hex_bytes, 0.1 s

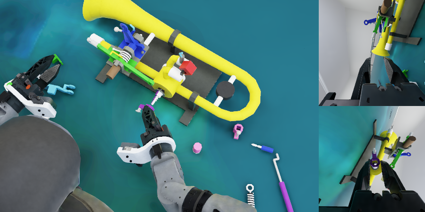R -23 875 320, -25 34 91, -32 -91 25, 22. L -229 811 409, 64 0 77, 16 98 -13, 29. Camera 949, 0 93 36, 100 0 0

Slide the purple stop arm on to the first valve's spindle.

7EA8018137FF8067FBF44800800800800800800A42
